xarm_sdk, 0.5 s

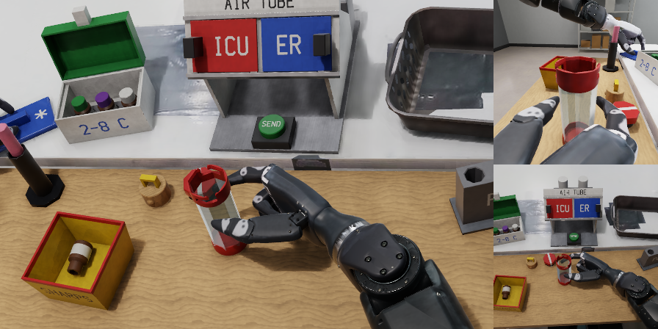R 440 68 54, -21 97 -10, 98 21 -1, 41, tips 8 88 167, 8 148 177, -5 102 119, -25 104 120, -43 106 119. L 592 433 18, 43 -33 -84, 80 56 19, 29, tips -17 88 165, -18 142 176, -2 100 118, 18 103 120, 36 106 119. Camera 18 -210 693, 58 31 -76, 22 -95 -22
right.set_servo_cartesian([440.0, 68.4, 53.8, -171.8, -84.4, 93.8])
right.set_gripper_position(379)
right.move_thumb(8.2, 88.0, 166.9)
right.move_index(7.5, 148.1, 176.9)
right.move_middle(-5.5, 101.7, 118.8)
right.move_ring(-24.8, 104.4, 120.2)
right.move_little(-43.5, 106.4, 119.0)
left.set_servo_cartesian([592.3, 433.2, 17.5, 167.2, 30.8, 118.3])
left.set_gripper_position(258)
left.move_thumb(-17.2, 87.7, 165.0)
left.move_index(-17.7, 141.5, 176.2)
left.move_middle(-1.6, 99.7, 118.0)
left.move_ring(17.5, 103.3, 120.2)
left.move_little(36.1, 105.9, 119.4)

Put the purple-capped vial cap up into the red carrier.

right.set_servo_cartesian([440.1, 68.4, 53.8, -172.0, -84.2, 94.0])
right.set_gripper_position(0)
right.move_thumb(8.2, 87.7, 166.9)
right.move_index(7.5, 147.7, 176.9)
left.set_servo_cartesian([589.4, 432.3, 29.2, 167.3, 30.3, 117.8])
left.set_gripper_position(311)
left.move_thumb(-17.1, 88.0, 164.9)
left.move_index(-17.7, 141.6, 176.2)
left.move_middle(-1.6, 99.8, 118.0)
